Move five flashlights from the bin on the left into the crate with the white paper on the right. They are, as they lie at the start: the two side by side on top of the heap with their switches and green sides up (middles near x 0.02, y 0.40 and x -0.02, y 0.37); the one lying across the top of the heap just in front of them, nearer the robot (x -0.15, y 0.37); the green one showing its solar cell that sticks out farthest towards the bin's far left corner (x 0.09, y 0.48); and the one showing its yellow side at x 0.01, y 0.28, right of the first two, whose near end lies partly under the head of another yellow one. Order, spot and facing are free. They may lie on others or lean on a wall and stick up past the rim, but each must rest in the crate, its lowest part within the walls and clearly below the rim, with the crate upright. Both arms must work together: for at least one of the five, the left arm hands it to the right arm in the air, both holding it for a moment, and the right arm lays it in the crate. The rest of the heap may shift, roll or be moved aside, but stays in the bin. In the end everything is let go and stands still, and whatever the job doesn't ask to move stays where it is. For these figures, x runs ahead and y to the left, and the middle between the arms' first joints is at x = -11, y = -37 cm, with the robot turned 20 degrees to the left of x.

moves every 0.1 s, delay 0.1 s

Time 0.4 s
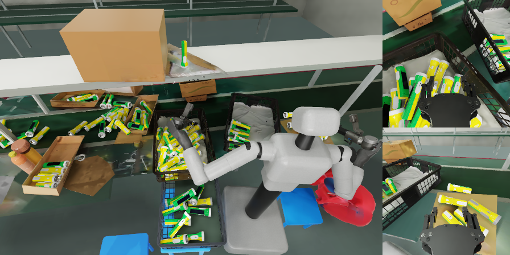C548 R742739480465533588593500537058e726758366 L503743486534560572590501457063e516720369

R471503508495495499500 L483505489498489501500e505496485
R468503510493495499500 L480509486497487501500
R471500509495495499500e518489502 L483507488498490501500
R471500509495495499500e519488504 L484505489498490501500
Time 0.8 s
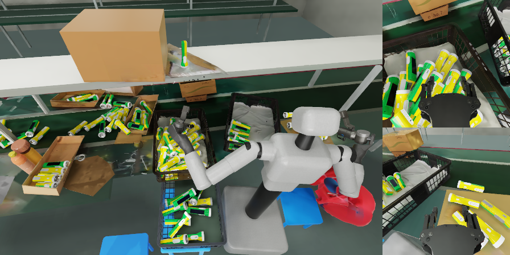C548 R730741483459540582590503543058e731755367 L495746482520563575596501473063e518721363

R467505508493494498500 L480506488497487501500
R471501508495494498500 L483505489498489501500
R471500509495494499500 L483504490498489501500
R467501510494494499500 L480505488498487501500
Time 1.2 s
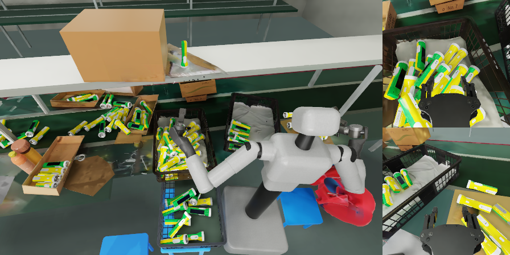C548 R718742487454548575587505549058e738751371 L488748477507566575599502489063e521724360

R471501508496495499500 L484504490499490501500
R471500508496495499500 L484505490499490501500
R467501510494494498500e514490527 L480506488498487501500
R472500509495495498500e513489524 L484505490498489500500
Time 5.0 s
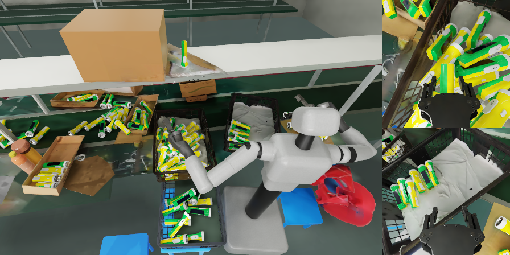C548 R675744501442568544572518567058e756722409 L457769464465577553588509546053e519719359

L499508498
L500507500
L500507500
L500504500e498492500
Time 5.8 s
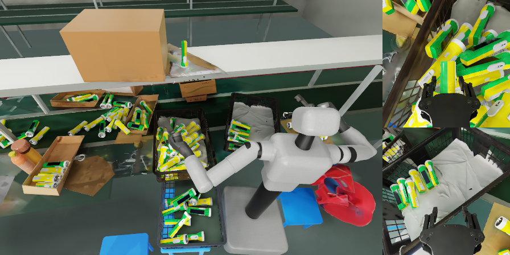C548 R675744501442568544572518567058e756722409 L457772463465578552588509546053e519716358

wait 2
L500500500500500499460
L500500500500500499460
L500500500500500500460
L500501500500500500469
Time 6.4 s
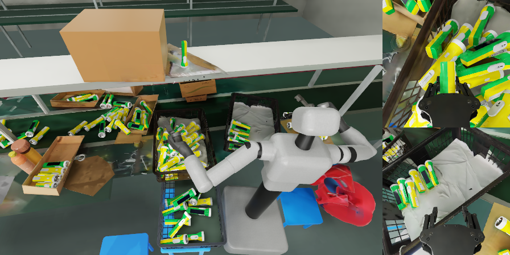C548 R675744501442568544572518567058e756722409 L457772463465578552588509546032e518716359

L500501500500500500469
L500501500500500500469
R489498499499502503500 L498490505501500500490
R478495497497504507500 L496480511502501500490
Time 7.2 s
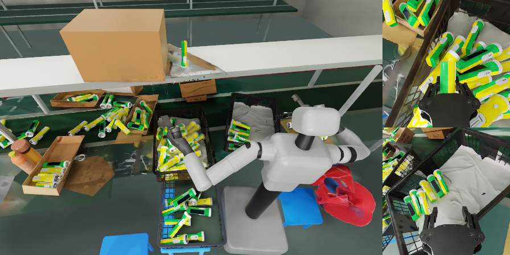C548 R662741499436562546574532559058e752727412 L458761468467575557589505545032e518715360

R468496494496505509500 L515469513507502499490e500493496
R469495494497503508500 L515473511506501500490
R470497494497503508500e492507508 L517478512505500500490
R467495494496505510500e489510508 L523479516506499500490
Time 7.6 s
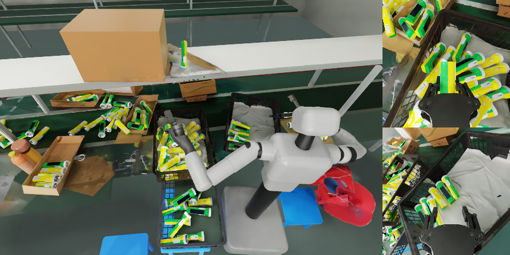C548 R650739498432556548573543553058e750730415 L463750473468570564590501544032e518714359

R470496494496504509500 L523480517506499500490e500499500
R469496493496503509500 L524482516505499499490e498495500
R467496494496505509500 L524482516504499500490
R469496493497504509500 L524482517504500501490
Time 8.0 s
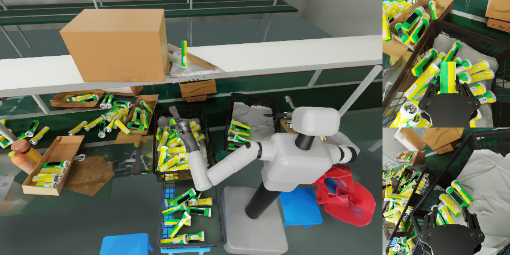C548 R638736497429549551570555545058e745734419 L472743479467566568589497546032e518715359

R468496493497503509500 L525481518505500501490
R469496495496504509500 L525482518505499500490
R470496493496503508500 L524483517505499500490e496496506
R483499495498502505500 L515489511503500500490e497494502
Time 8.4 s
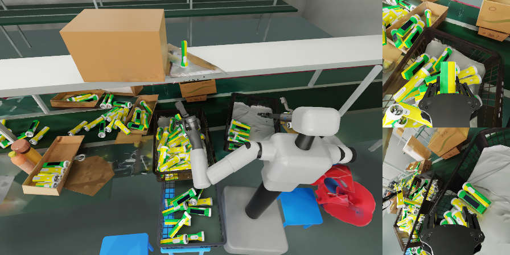C548 R625734495427542553565566538058e737740422 L482736485466562571588494548032e517716362

R486499496498502504500 L512492507502501500490
R485498498498502504500 L511491507502500500490
R484498496499501504500 L512490509503500500490
R488499498499502504500e487511499 L510491508
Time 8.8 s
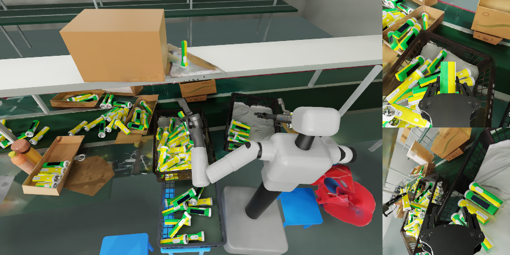C548 R619733494426538555562571534058e732744423 L486733488466560572587492548032e516714363

R490500498498501503500e488510498 L509494506502500500490
R492499498498501502500 L507494505
R495499500499501502500 L506495504
R495499499 L505495504
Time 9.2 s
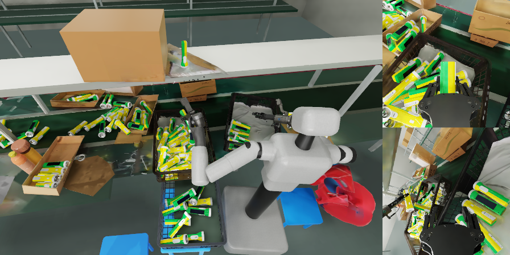C548 R616732494425537556560574532058e728747423 L489732490465558573587491548032e515714364

R494500499499501502500 L506494505502500500490
R494500500 L506494505
R495501499 L505496504
R497501500 L503497502
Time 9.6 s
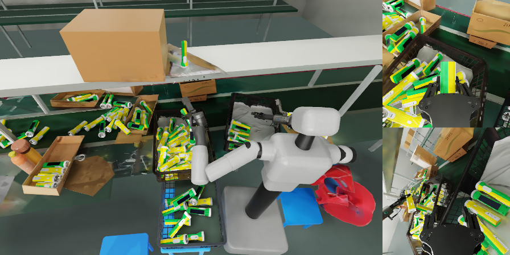C548 R614732493425535556559575531058e726748424 L491730491465558574587491548032e515714365

L502498501
L501498501
L501498501
L501498501
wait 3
L501500501e500501500
L504502503501500499490e500502501
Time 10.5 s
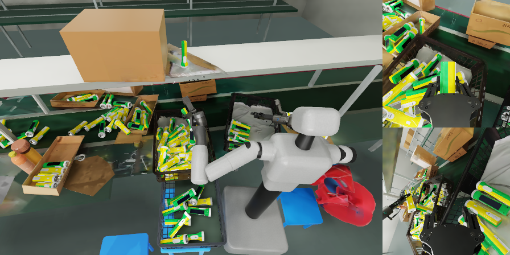C548 R613732493425535556559575530058e725748424 L491730492465557574587491548032e515714365

L510505506501501498490e500504503
L515507510501503496490e500506505
L520508513502504495490e499508508
L524508516503504494490e499509509
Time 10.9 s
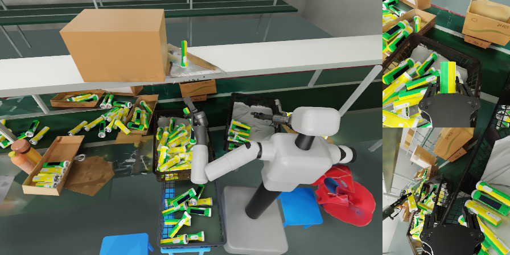C548 R613732493425535556559575530058e725748424 L496731495469557576588486546032e515716367

L529509518503505494490e499510511
L535508521504506493490e499511514
L539507522504506492490e499512516
L544506523504507492490e499511518
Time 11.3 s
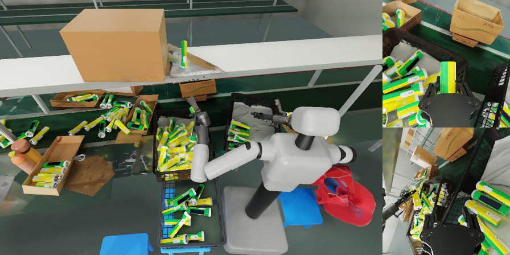C548 R613732493425535556559575530058e725748424 L508735502480556581589476539032e514720372

L548504524504508492490e499511520
L552502524504509492490e499510522
L554499524504509492490e499508524
L557498522504510492490e499507525
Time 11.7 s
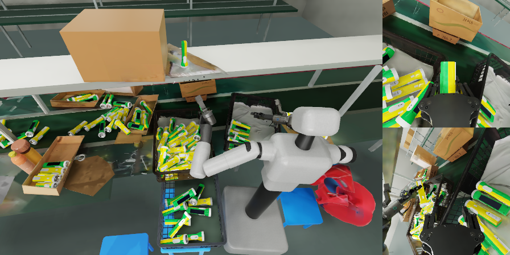C548 R613732493425535556559575530058e725748424 L528736511495553585589463528032e514724380

L558496520504510493490e499505525
L559494518504510494490e499503526
L559492515503510494490e499501526
L558491512503510494490e500499526
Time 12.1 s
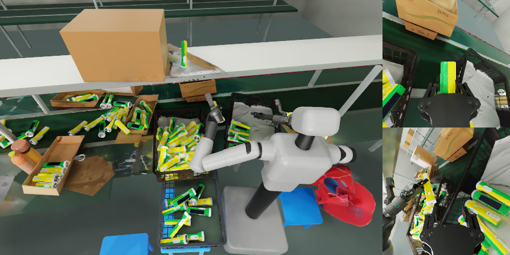C548 R613732493425535556559575530058e725748424 L551735519512548587587453513032e514726390

L556491509503510496490e500497525
L554491506503510497490e499495524
L551491504503509497490e499493523
L547493502502508497490e499491522
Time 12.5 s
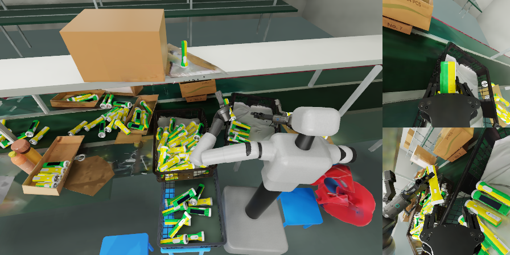C548 R613732493425535556559575530058e725748424 L573732522527543586585447500032e514724399

L543494500501507498490e499489521
L538495498501507499490e499488519
L534496497501506500490e499487517
L529498496501505500490e499487515
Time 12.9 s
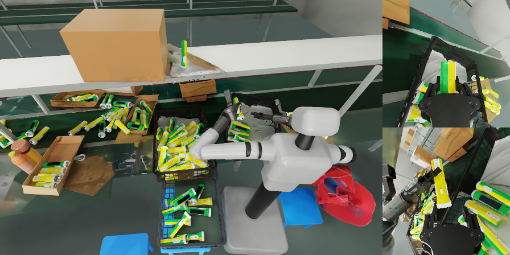C548 R613732493425535556559575530058e725748424 L590730522536541584583445491032e513720407

L525498496501504500490e499486513
L521500496501504501490e499486511
L517501496500503501490e499486509
L513501496e499487508
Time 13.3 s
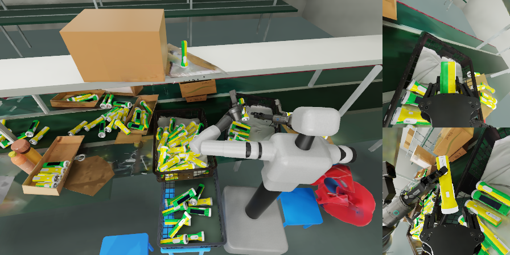C548 R613732493425535556559575530058e725748424 L599730520541540582582445486032e513715412

L510501497500501501490e499487506
L507502497e499488504
L505502497e499489503
L503503497500501501490e499491502
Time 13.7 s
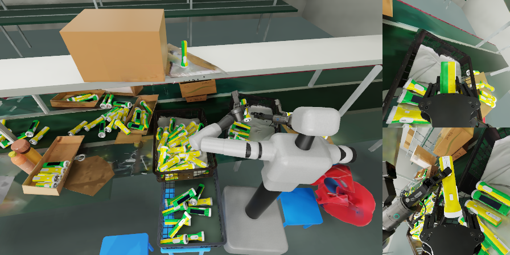C548 R613732493425535556559575530058e725748424 L603731519541541582583446486032e513710415

L502502498e499492502
L501502499e500493502
L501501499500500501490e500495502
L501501499e500496502
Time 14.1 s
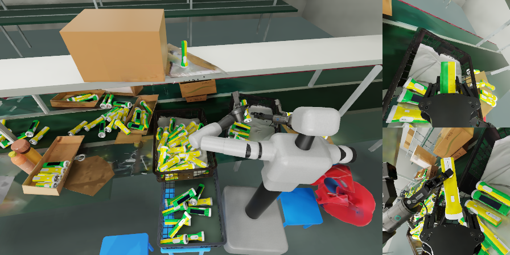C548 R613732493425535556559575530058e725748424 L603731518541541581583446485032e512707415

Le500498501
Le500499500
hold
hold
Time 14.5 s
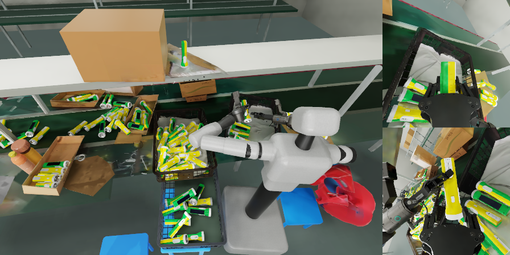C548 R613732493425535556559575530058e725748424 L604732518541542581583447485032e512706415

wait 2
R493505506502499501500
R486509512504497502500
R489510508502497501500
R492509508502498500500
R490506508503498500500
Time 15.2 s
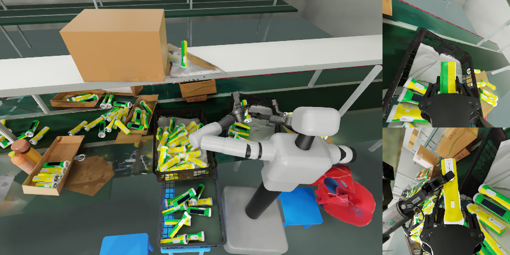C548 R609734497423532555556575535058e723749424 L604732518541542581583447485032e512706415

R490507508503498500500
R492505506503498500500
R494505505
R495502504501498500500
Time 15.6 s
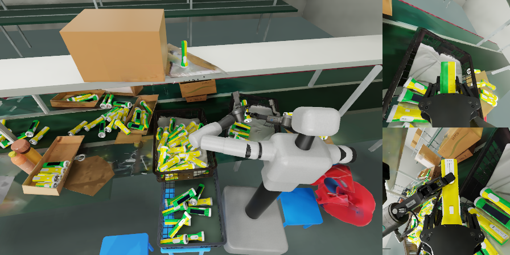C548 R606737500422529555555574539058e722749425 L604732518541542581583447485032e512706415

R495501503
R497502504502499500500
R496502503
R496502503
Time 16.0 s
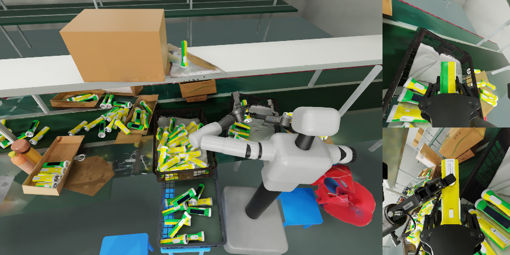C548 R604738502421528554554573541058e721749426 L604732518541542581583447485032e512706415

R496500502501499500500
R498499501
hold
hold
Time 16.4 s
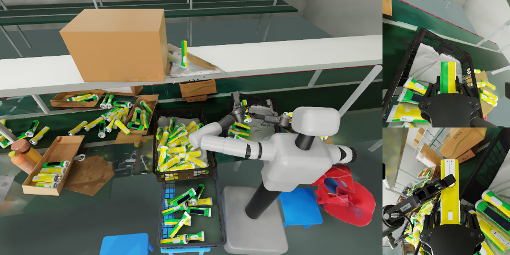C548 R603739502421528554554573542058e720749427 L604732518541542581583447485032e512706415

hold
R500500500500499500460
R500500500500499500460
R501500501500500500460
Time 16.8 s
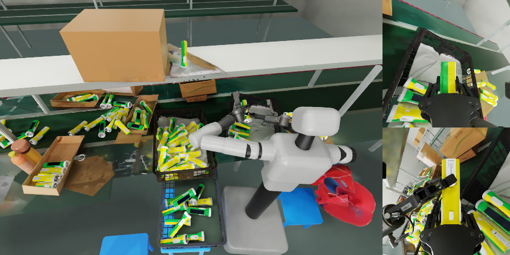C548 R603739502420528553554573543041e720749427 L604732518541542581583447485032e512706415

R500499500500500500463
R500499500500500500463
R500499500500500500463
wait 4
L499501500500499500539
L499501500500499500539
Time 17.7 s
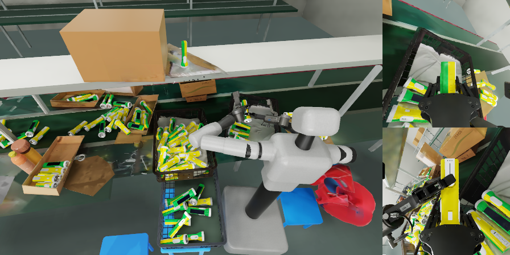C548 R603739502420528553554573542037e720749427 L604731518541542581583447485033e512706415

L500501500500500500534
L501501499500500500515
hold
hold
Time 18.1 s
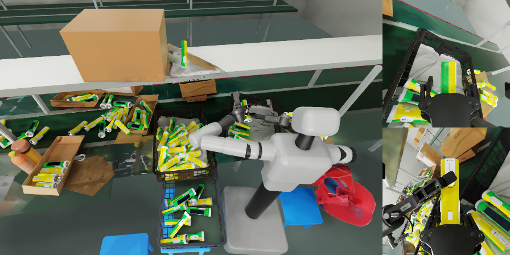C548 R603738502420528553554573543037e720749427 L604731518540541582584447486069e512705415

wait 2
R506507504 L494493492
R511514508 L488485483
R520523514499501494490 L479480482504505503500
R525525515498501490490 L476480483508510506500
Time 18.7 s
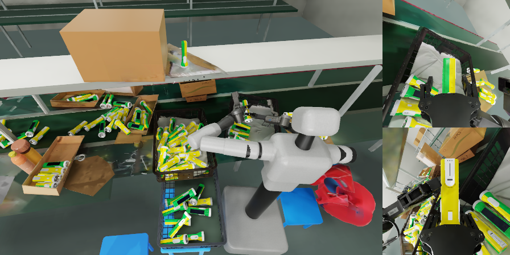C548 R606742504420529553555572543037e722748426 L601729513542542581583447484069e510702410

R517514511499501493490 L479489492506505505500
R516511510499501492490 L477497494504506507500
R519513509498500488490 L472500492504511510500
R522513512498500488490 L458504496502508511500
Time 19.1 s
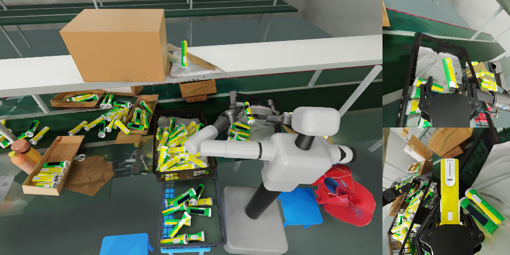C548 R613748508425541552564565541037e725745428 L593725508550539578584457468069e508695396

R519511510499500489490 L459507497501506511500
R516510509499501491490 L463507497500505510500
R515510508498500491490e499496505 L464509497499505508500
R516512508498500490490 L463510498499504508500
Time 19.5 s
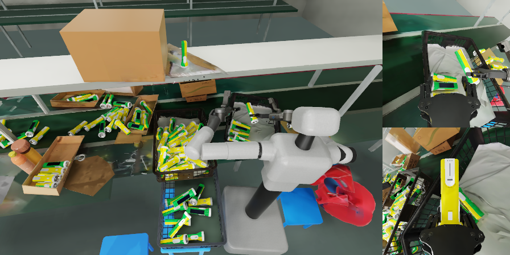C548 R621753512432553551573556539037e727741431 L579727506552545573585470457069e508691387

R515509509499501491490 L462512499498503508500
R515509508499500491490 L464512498498503508500
R515510507498500491490 L463513499498502508500
R516510508498501491490 L464513498498502507500
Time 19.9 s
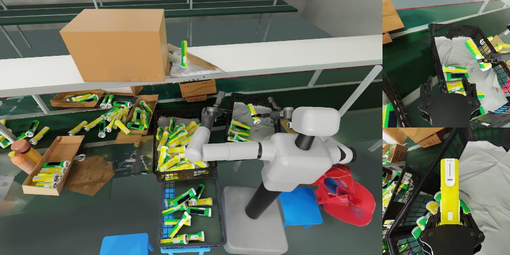C548 R627757514440562550580547538037e727739433 L565732506551553568585480452069e508689384

R516511508498500491490 L464513498498502507500
R515511508498500490490 L463514499498501507500
R515511508499500490490 L465514499498501507500
R514510507499500491490 L465514498498501507500
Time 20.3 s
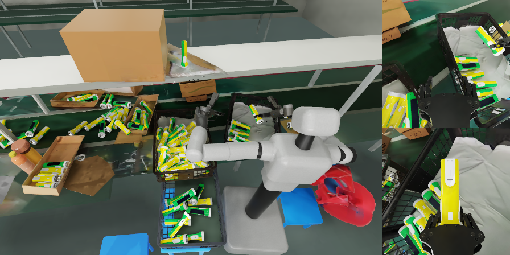C548 R633761518449571548586536537037e726735436 L552738505547559565585488449069e509688383

R516511508498500490490 L464514499498501507500
R515510508498500491490 L465513499498500506500
R516510508499501491490 L466513500498500506500
R516511507498501490490 L467514499497501507500
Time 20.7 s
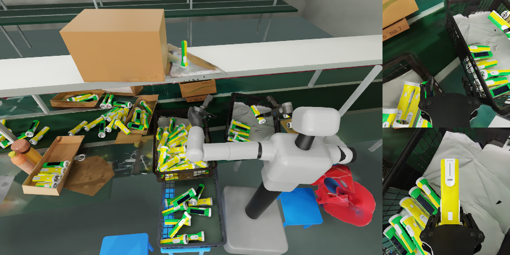C548 R639765520459578547590526536037e726732439 L538744504542566562585495448069e509687383

R515511507498500491490e501483510 L468513500497500507500
R515510508498500491490e502481510 L467513501497500507500
R519512509499500489490 L466514500497500507500
R517512508499500490490 L468512500497500507500
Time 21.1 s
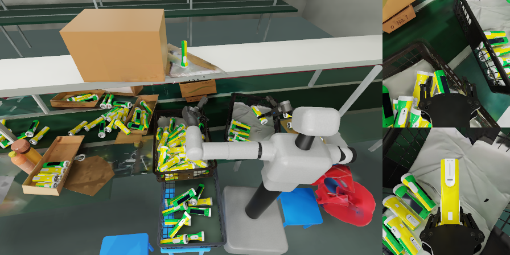C548 R645769523470584545592514535037e725727442 L524750504535573559584502446069e508688386

R516514507498500491490 L468512500496500508500
R516516507498500491490e498485508 L467512501495500508500
R516517507499501491490e498483509 L468512501495500507500
R514518507499501492490 L468512501495500508500
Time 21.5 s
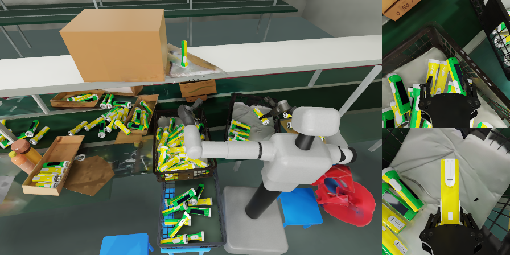C548 R651774526481588543593503535037e724723445 L511756503526581553583509445069e508690390

R512521505499500493490 L466512501493500509500
R509521503499500494490 L468511502493500508500
R507522502499501496490 L470510503493500507500
R504522500e499495502 L473509502493500507500
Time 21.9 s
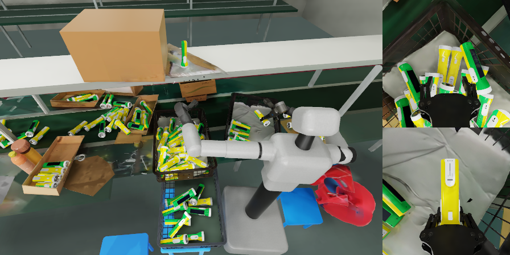C548 R655781528489590542594495535037e722722447 L497762503515589544581514443069e508695397

R503519500e501493503 L478505504494500506500
R506512501 L486502503496500504500
R505510501 L489501504497500503500
R503510501 L488501502497500504500
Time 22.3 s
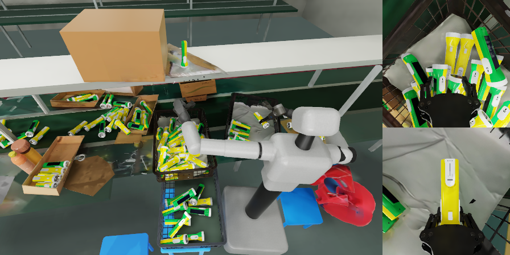C548 R656787528489590542594495535037e722721447 L488766503507593535579516441069e509700403

R503511500 L491501503497499503500
R501509499 L492501502497499502500
R501508499e499494503 L494501503498500501500
R501507499e499493503 L495500502499500501500
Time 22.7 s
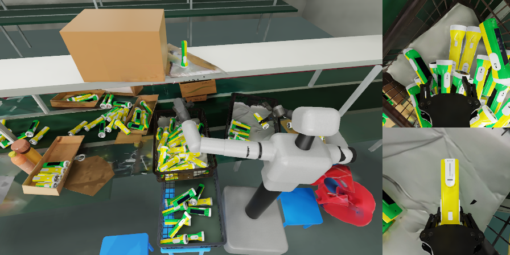C548 R656791528489590542594495535037e722721447 L484767503502595530578517440069e510702407

R504505501 L496500501499500501500
R504505501 L495500501498500501500
R503505501 L495501502498500502500
R502506500 L497500502
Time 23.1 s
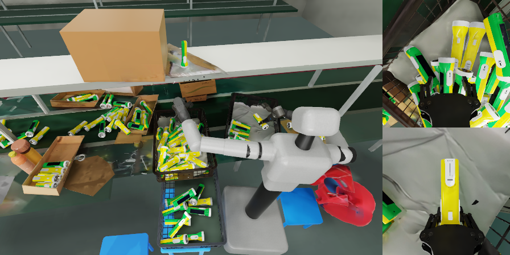C548 R656792528489590542594495535037e722720447 L482767503500596528578517439069e510703410

R502505500
R501503500
R502502500
R502502499
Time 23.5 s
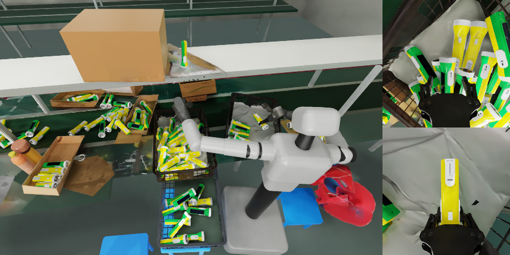C548 R656793528490590542594495535037e721720447 L481767503499596527578518439069e510703411

R502502500
R501502500
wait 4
R500500500499500499514
R500500500499500499514
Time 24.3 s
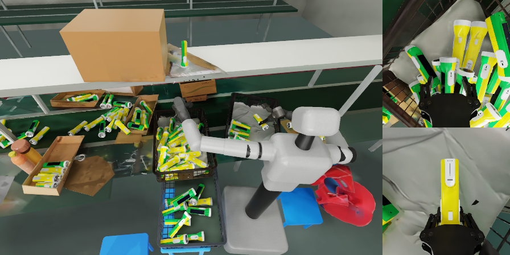C548 R656793528490591541594495534037e721720447 L481767503500596527578518439069e510703411

R500499500500499500512
hold
hold
hold
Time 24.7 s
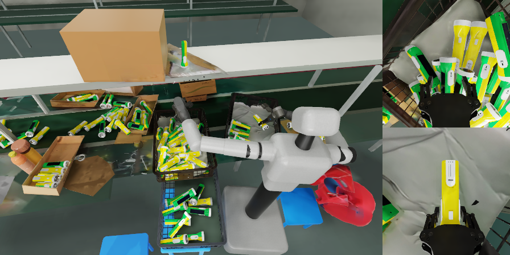C548 R656793528490591541594495535049e721720448 L481767503500596527578518439069e510703411

hold
R499488500
R499476500
R498460503500501500500
R499453504500501499500
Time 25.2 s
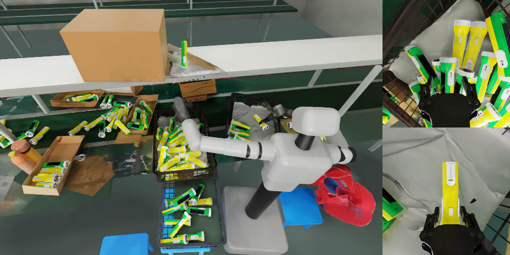C548 R656787528491591540594494535049e722717448 L481767503500596527578518439069e510703411

R501449505
R505450503502499502500
R515455500505497507500
R521459497508496512500e545485477
